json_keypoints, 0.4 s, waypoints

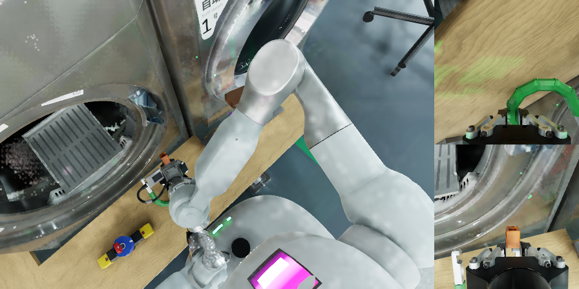R 469 4 345, 61 -9 -79, -19 -98 -4, 24. L 380 26 266, 83 -25 -50, 48 79 39, 18. Camera 203 13 1180, 23 -20 -95, -66 -75 0
{"right": {"points": [395.4, 14.2, 439.5, 473.0, 25.5, 346.0, 464.8, -17.7, 344.3]}, "left": {"points": [280.4, 56.1, 326.4, 388.9, 40.5, 273.9, 370.7, 10.7, 259.0]}}

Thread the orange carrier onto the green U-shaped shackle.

{"right": {"points": [371.2, 17.9, 425.7, 441.9, 22.8, 327.8, 437.5, -4.9, 327.2]}, "left": {"points": [286.2, 54.7, 329.4, 391.7, 32.5, 275.6, 381.3, 15.1, 266.9]}}
